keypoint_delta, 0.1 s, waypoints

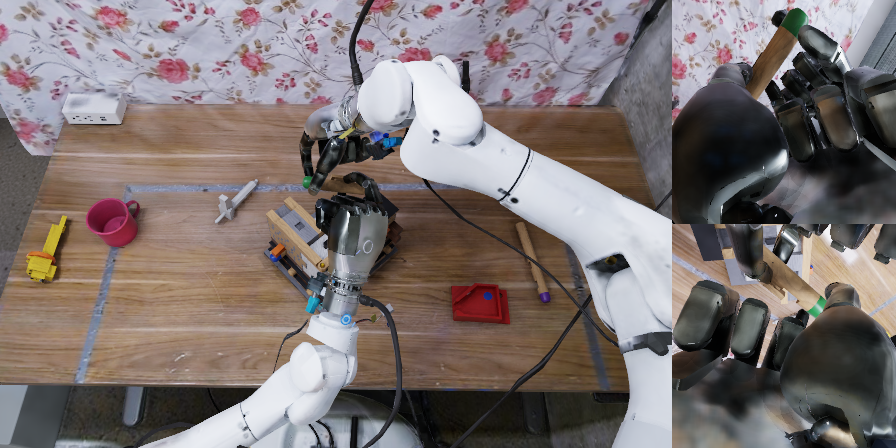R -38 682 459, -33 85 -41, 11 -40 -91, 30, tips 1 -151 239, 2 -190 240, 9 -150 145, 31 -152 139, 49 -153 126. L 15 697 460, -28 24 93, 24 -92 31, 18, tips -31 157 224, -30 186 222, -17 159 128, 3 163 122, 21 171 111. Camera 1041, 0 87 49, 100 0 0

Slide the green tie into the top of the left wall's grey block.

R501497503499501501501497493t500499500i500501500m500500500 L501501499495516495503483506
